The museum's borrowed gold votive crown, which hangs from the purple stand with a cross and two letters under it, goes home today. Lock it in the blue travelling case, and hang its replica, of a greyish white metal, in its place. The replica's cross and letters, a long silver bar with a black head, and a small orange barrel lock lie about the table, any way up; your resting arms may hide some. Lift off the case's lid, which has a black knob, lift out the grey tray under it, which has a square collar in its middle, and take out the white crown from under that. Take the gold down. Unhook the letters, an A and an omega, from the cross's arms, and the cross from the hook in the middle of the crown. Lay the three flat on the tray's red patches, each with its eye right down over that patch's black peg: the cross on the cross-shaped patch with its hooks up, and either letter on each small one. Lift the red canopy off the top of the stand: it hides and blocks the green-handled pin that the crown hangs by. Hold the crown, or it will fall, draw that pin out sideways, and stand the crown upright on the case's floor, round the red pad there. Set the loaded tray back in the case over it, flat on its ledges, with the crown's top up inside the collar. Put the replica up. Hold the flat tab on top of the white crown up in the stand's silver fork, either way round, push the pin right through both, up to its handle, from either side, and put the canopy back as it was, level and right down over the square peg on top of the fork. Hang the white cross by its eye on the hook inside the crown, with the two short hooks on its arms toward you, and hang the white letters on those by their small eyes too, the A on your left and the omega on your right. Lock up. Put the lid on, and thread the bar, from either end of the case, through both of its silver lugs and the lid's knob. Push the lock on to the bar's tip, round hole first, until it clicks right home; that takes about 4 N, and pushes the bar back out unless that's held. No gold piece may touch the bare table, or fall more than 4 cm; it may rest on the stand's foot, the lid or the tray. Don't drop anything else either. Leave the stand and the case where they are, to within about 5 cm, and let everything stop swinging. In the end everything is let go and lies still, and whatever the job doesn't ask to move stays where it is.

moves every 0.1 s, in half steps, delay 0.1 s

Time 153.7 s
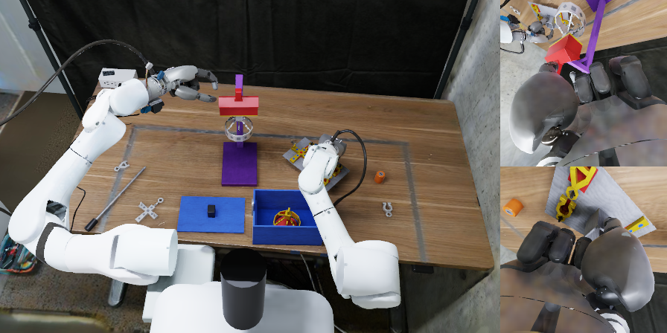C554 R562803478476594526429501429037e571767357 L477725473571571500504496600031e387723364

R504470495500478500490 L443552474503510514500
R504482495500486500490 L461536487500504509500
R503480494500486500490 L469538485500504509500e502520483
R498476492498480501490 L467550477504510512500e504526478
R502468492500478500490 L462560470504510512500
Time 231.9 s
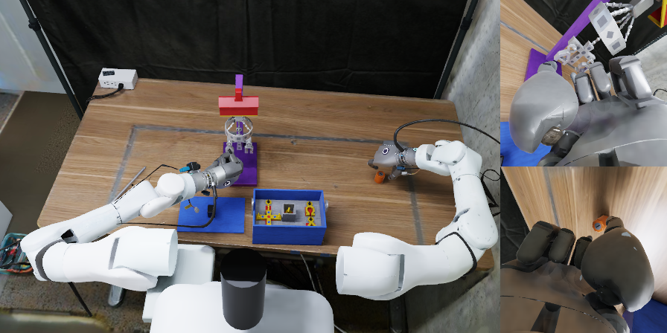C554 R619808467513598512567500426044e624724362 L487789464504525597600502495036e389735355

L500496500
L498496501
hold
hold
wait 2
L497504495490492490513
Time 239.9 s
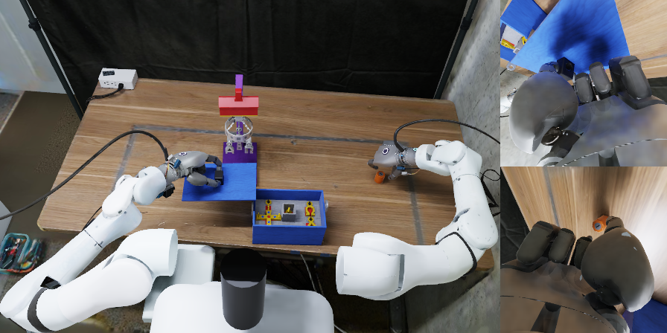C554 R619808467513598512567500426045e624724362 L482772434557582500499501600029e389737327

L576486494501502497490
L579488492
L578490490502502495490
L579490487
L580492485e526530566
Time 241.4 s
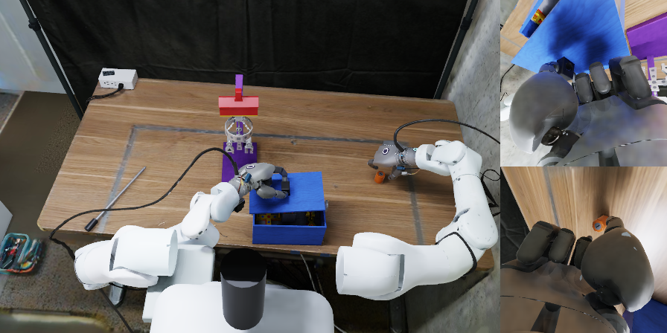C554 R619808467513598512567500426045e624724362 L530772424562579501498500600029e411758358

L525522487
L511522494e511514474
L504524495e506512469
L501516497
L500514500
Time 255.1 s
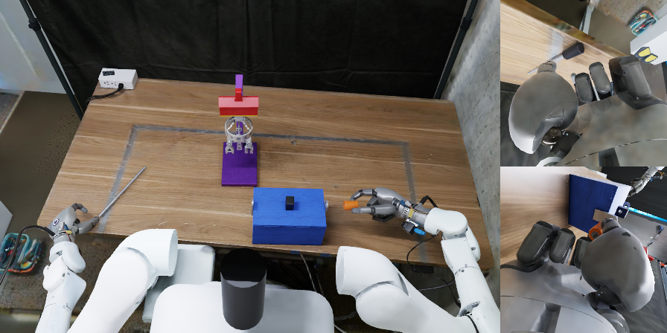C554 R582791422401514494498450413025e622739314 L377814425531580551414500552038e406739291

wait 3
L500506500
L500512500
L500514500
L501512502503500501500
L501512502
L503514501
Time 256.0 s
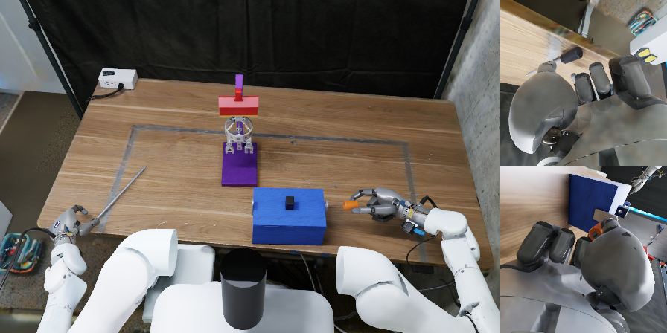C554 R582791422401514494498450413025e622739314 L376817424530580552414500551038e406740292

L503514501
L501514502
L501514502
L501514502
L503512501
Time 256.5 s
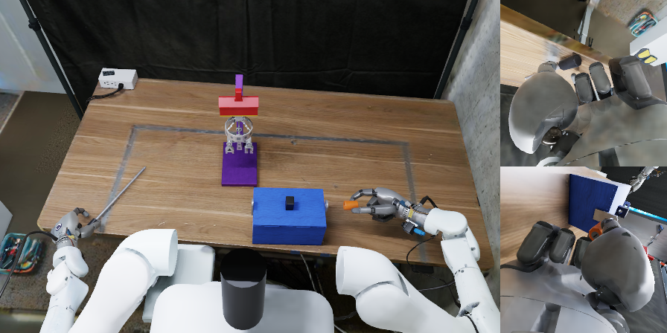C554 R582791422401514494498450413025e622739314 L376821424530580552414500551038e406742293

L501512502
L501510502
L501508502
L504506503
L501506502
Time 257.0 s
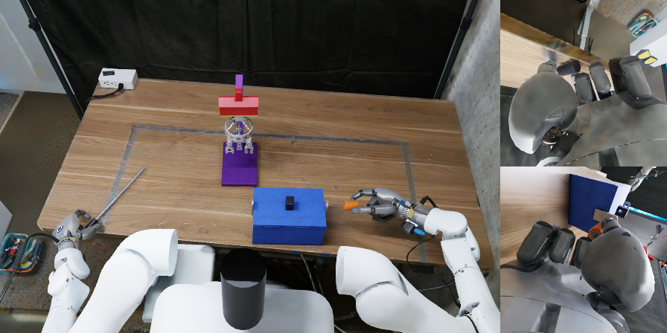C554 R582791422401514494498450413025e622739314 L376824424530580552414500551038e407743294

L501506502
L500500500
L500500500
hold
hold
L500500500500500500463
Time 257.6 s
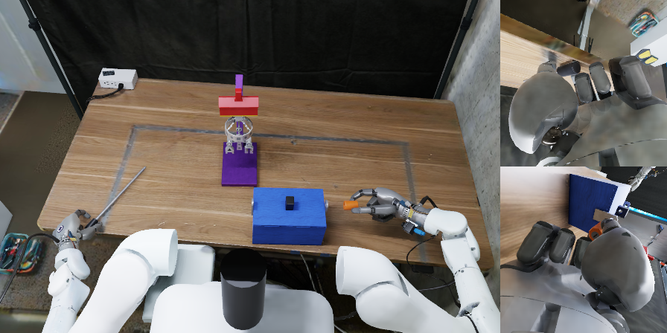C554 R582791422401514494498450413025e622739314 L376824425530580552414499551038e407743295

L500500500500500500463
L501502497500500500484
L501502497500500500484
L502502499500500500484
L502484499
L502468499
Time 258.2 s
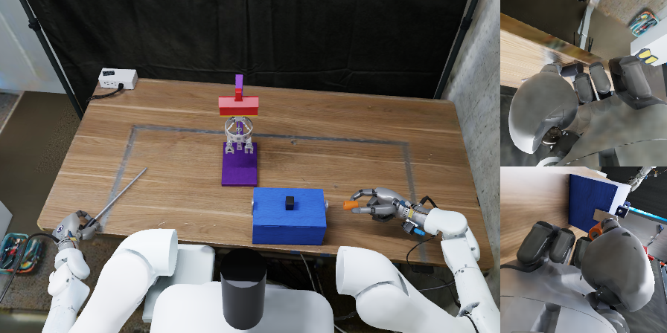C554 R582791422401514494498450413025e622739314 L376824425530580552414499551018e407743294

L498454501
L496448505
L497448504
L499448503
L499466503
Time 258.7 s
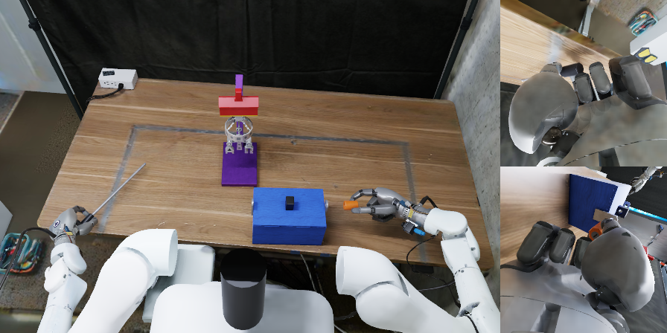C554 R582791422401514494498450413025e622739314 L377815424531580552414500551018e406739291

L496484502
L498494501
L499494503
L499494503
L499494503
L499494503
L499496503
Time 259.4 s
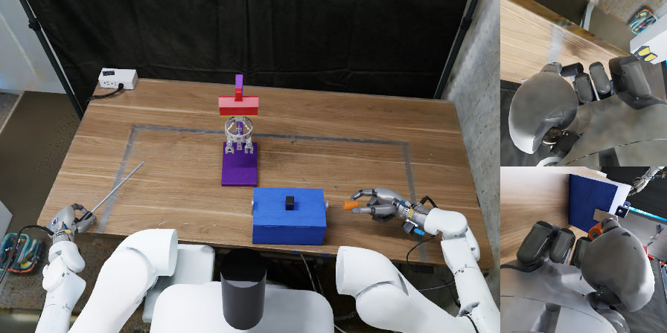C554 R582791422401514494498450413025e622739314 L376812424530580552414499551018e406738290

hold
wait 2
L525490500500516500490
L552480500500532500490
L562476494500538500490
L561476491498538501490
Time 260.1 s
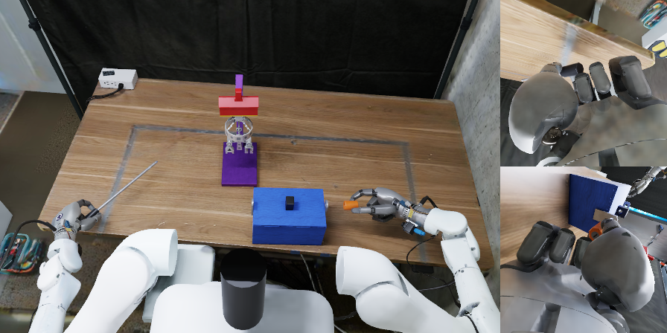C554 R582791422401514494498450413025e622739314 L384809425538579548422499563018e403735290

L535488493498522501490
L534484496500522500490
L552480495499530498490
L538484498500524500490
L535484497498522501490
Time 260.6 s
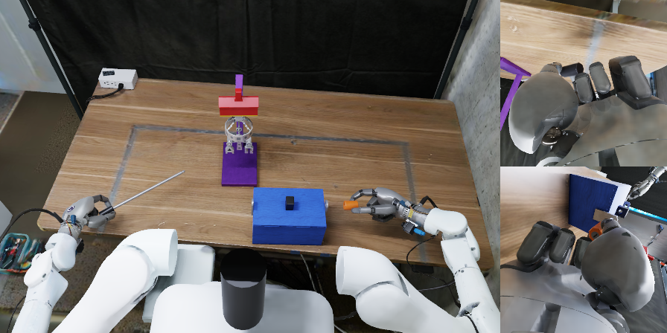C554 R582791422401514494498450413025e622739314 L397803424549579537441500580018e398730291

L550480496498530501490
L540480499500524500490
L538482498500524500490
L552482495500530500490
L541482501500522500490
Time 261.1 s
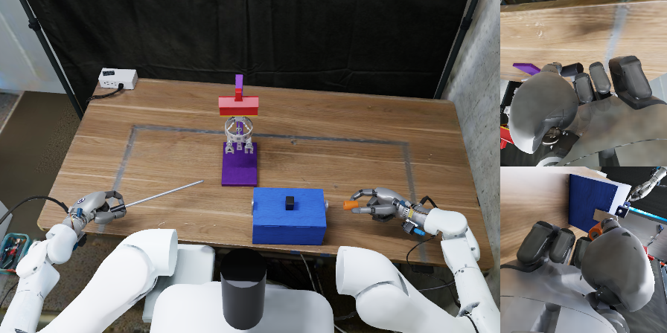C554 R582791422401514494498450413025e622739314 L408799424557579525460500592018e394726295

L541484501500522500490
L554478499500532500490
L544480502500524500490
L536484504501522502490
L543484500500524500490
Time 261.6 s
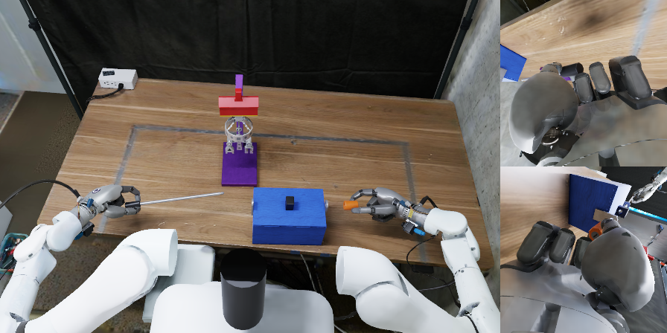C554 R582791422401514494498450413025e622739314 L420794423561579512481500598018e390724302

L544482502502524499490
L535492502500516500490
L530498500500510500490
L529498498500506500490
L522498499
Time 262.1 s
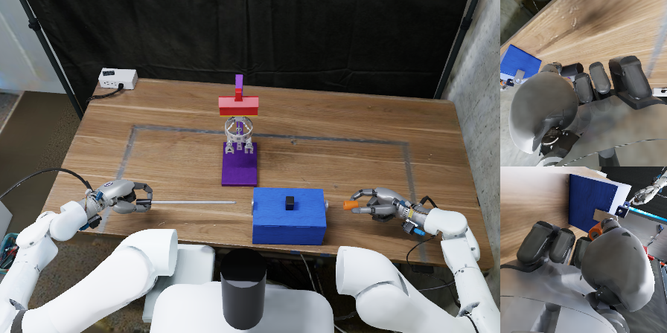C554 R582791422401514494498450413025e622739314 L428791423562579503495500600018e387724308

L518500500
L517502498
L517502498
L517504498
L517504498
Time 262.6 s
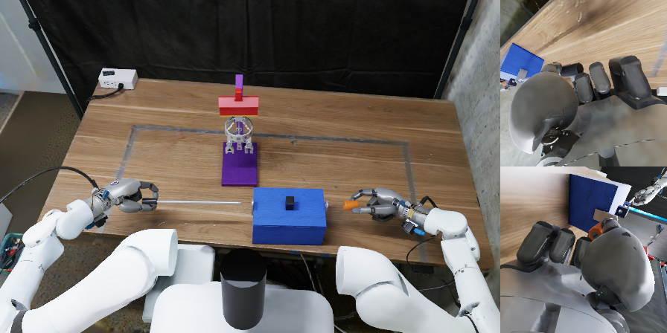C554 R582791422401514494498450413025e622739314 L433790423562579503496499600018e387724307

L512502498
L505502497
L501504497
L501504497
hold
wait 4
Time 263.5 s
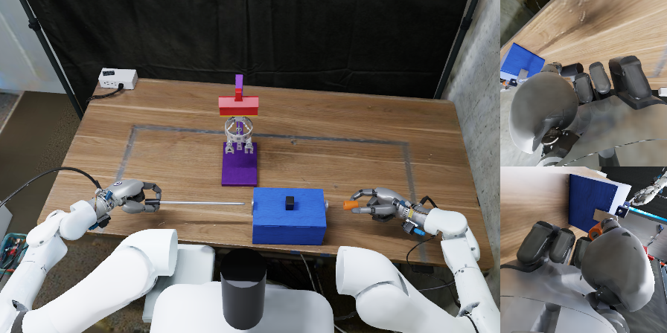C554 R582791422401514494498450413025e622739314 L435791423562579503496500600018e387724307

hold
L503500501499502498490
L505500502
L506498503
L506498503
L509498504
L509498504
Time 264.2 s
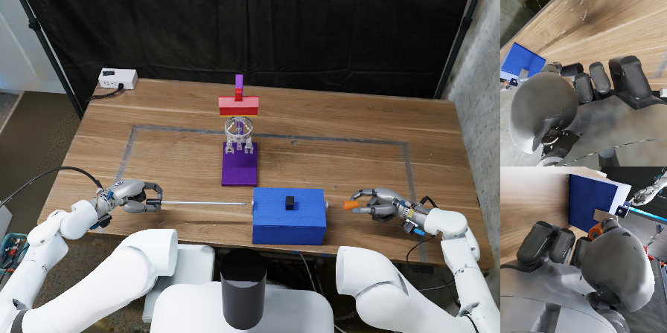C554 R582791422401514494498450413025e622739314 L436791423562578502497500600018e387724308

L513498502
L514498501
L514498501
L513498500
L513498500
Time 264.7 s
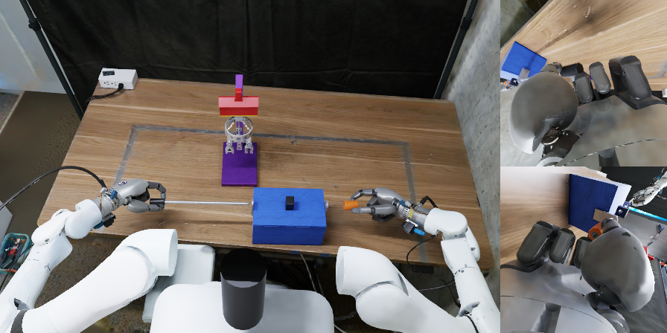C554 R582791422401514494498450413025e622739314 L438791424562578502497500600018e387724308

L514498501
L513500500
L513498500
L513498500
L513500500
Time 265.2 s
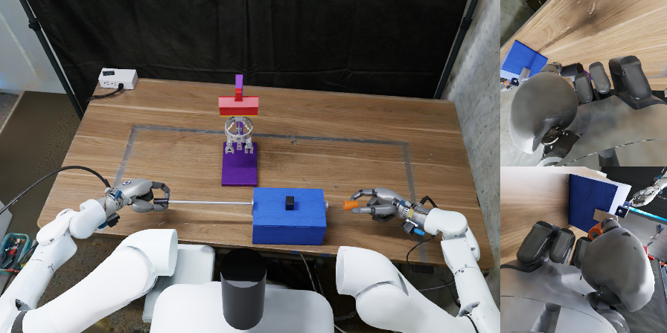C554 R582791422401514494498450413025e622739314 L441791424562578502497500600018e387725307

L516500501
L516500501
L516498501
L516498501
L516498501
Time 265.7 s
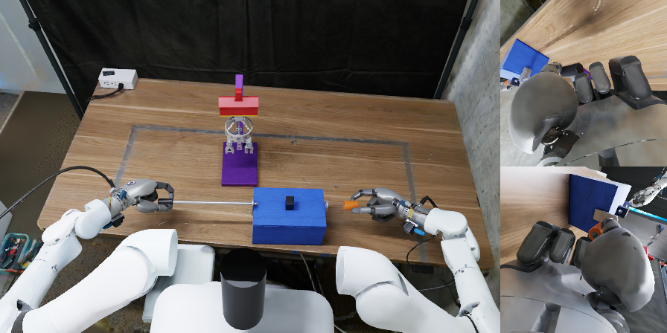C554 R582791422401514494498450413025e622739314 L445791424562578502497500600018e388725307

L516498501
L516498501
L516498501
L516498501
L516498501
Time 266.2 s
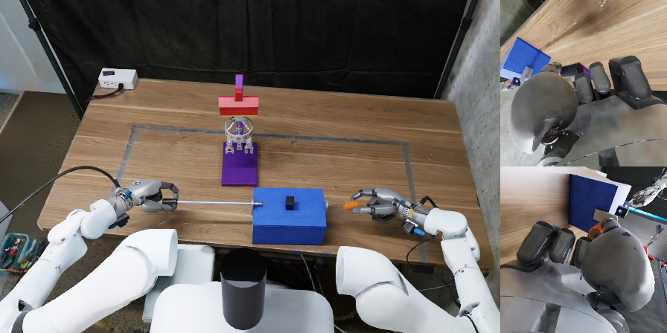C554 R582791422401514494498450413025e622739314 L448791424562578502497500600018e388725307

L516498501
L516498501
L516500501
L516500501
L516498501
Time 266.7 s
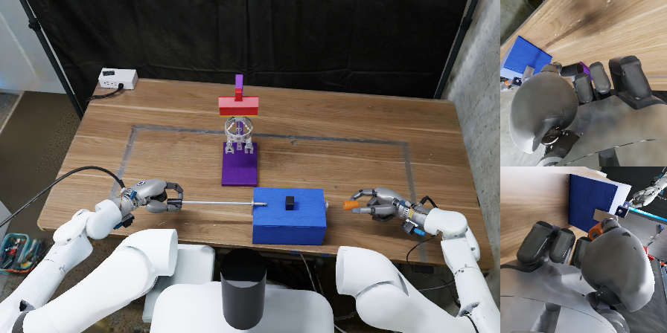C554 R582791422401514494498450413025e622739314 L451791424562578502497500600018e388726307

L516498501
L516498501
L516498501
L516498501
L516498501
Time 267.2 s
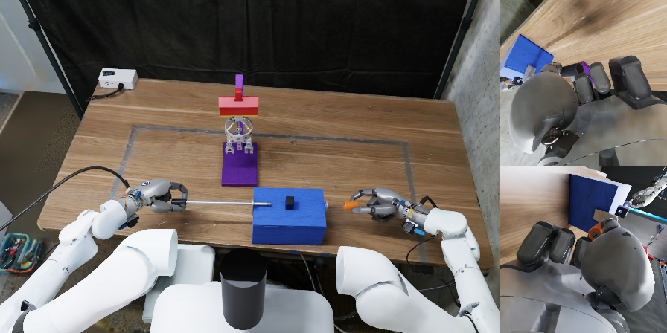C554 R582791422401514494498450413025e622739314 L455791423562578502497500600018e388726307

L516498501
L519498501
L519498501
L518498500
L516498501
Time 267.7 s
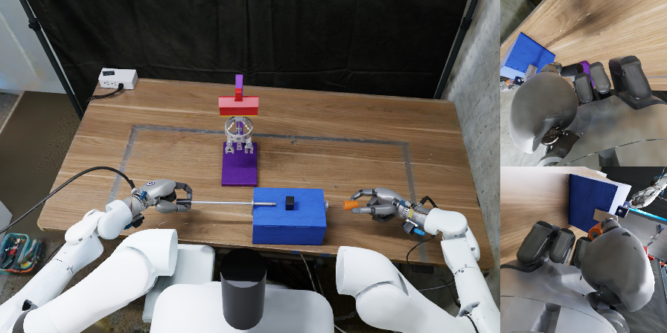C554 R582791422401514494498450413025e622739314 L458791423562578502497500600018e388727308

L516498501
L516498501
L516498501
L516500501
L516498501
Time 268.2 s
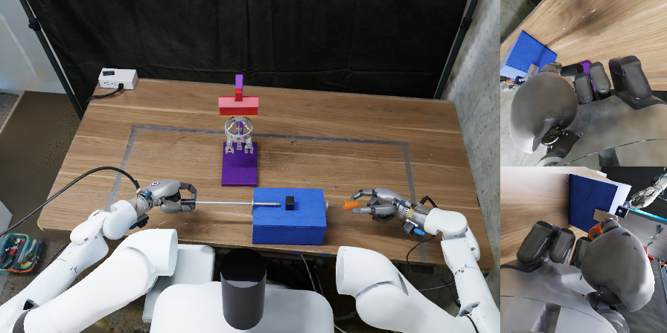C554 R582791422401514494498450413025e622739314 L462791423562578502497500600018e388727308

L518498500
L518498500
L516498501
L516498501
L517500502
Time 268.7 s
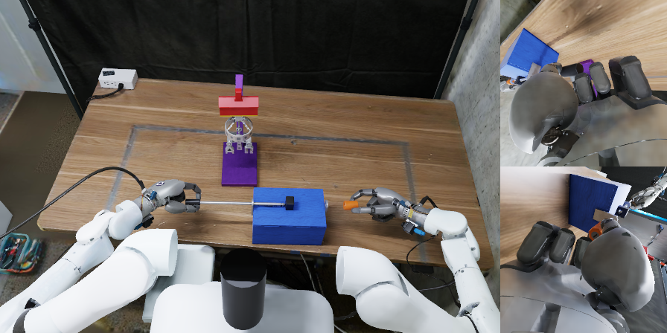C554 R582791422401514494498450413025e622739314 L465791423562578502497500600018e388728309

L519498501
L518498500
L516498501
L516500501
L516498501
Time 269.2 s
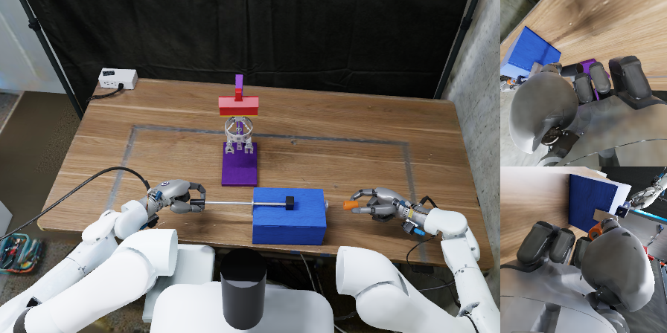C554 R582791422401514494498450413025e622739314 L469791423562578502497500600018e388729310

L512498501
L504498500
hold
hold
L507498501
L512498501
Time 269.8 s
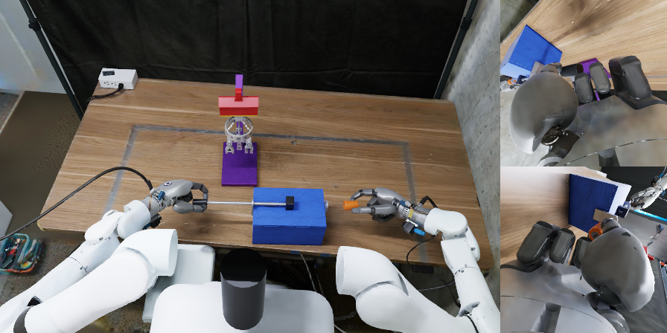C554 R582791422401514494498450413025e622739314 L470791423562578502497500600018e388729311

L516498501
L516498501
L518498500
L518498500
L518498500
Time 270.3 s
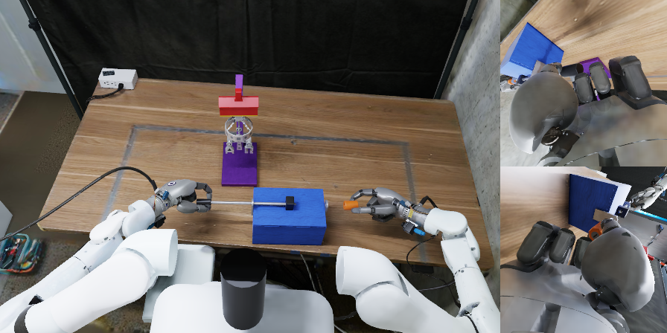C554 R582791422401514494498450413025e622739314 L474791423562578502497500600018e388730312

L516498501
L516500501
L516500501
L518498500
L518498500
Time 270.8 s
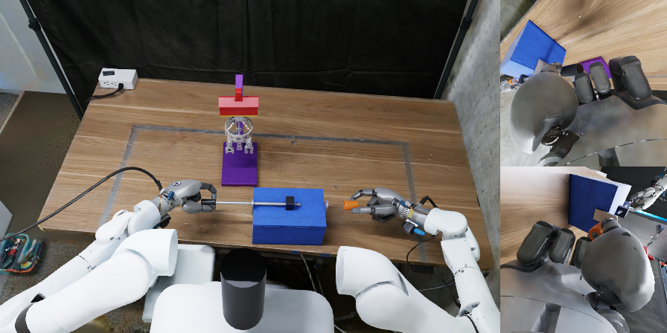C554 R582791422401514494498450413025e622739314 L477791423562578502497500600018e388731314

L518498500
L516498501
L516498501
L516498501
L516498501
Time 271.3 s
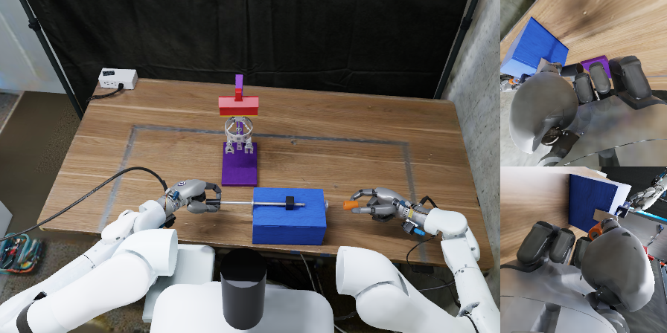C554 R582791422401514494498450413025e622739314 L481791423562578502497500600018e389732315

L518498500
L518498500
L518498500
L516498501
L516500501
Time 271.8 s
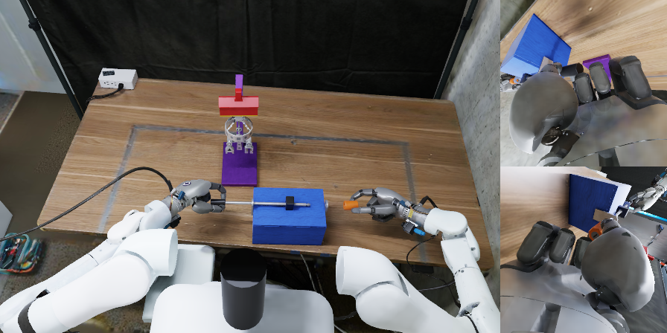C554 R582791422401514494498450413025e622739314 L484791423562578502497500600018e389734317

L516500501
L516498501
L516498501
L518498500
L518498500
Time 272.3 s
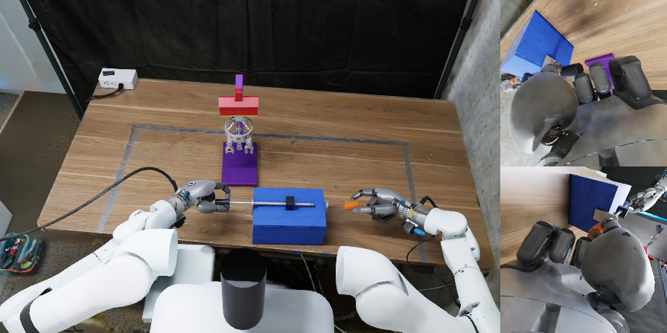C554 R582791422401514494498450413025e622739314 L488791424562578502497500600018e389735319

L518498500
L515500499
L515498499
L516498501
L518498500
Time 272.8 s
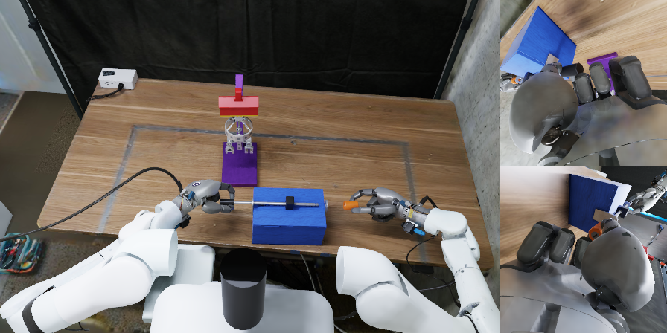C554 R582791422401514494498450413025e622739314 L491791423562578502497500600018e390737321

L518498500
L517498498
L515500499
L515500499
L514498501
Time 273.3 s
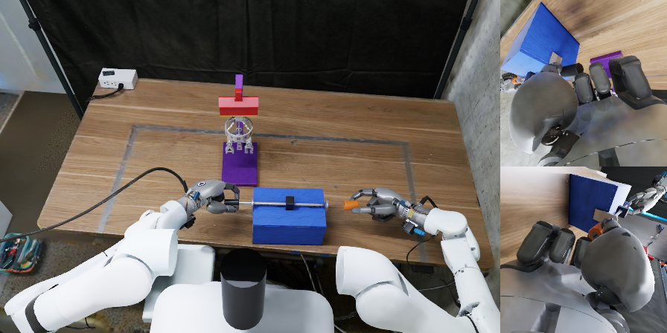C554 R582791422401514494498450413025e622739314 L495791423562578502497500600018e391739323

L516498501
L516498501
L515498499
L515498499
L516498501
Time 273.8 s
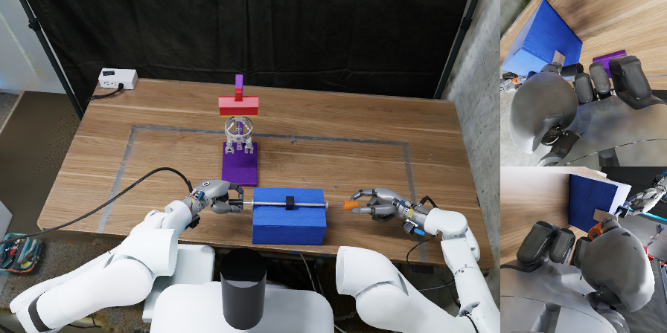C554 R582791422401514494498450413025e622739314 L498791423562578502497500600018e392741324

L516498501
L516498501
L518498500
L518498500
L513498500
